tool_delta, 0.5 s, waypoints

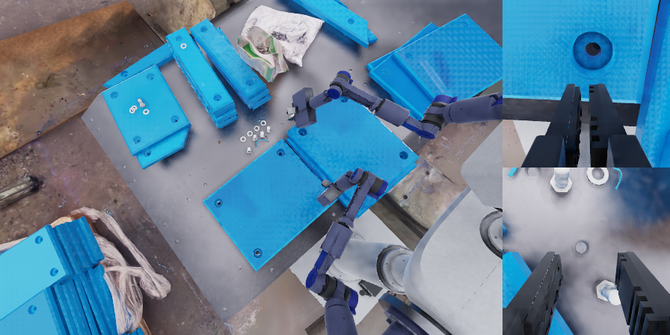R 173 1071 514, -44 89 10, -11 -17 98, 25. L 319 1064 145, -4 100 -8, 77 9 63, 4. Camera 1196, -1 97 24, 100 1 0

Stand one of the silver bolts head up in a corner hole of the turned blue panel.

R479537503487501566509 L499500502502501500501
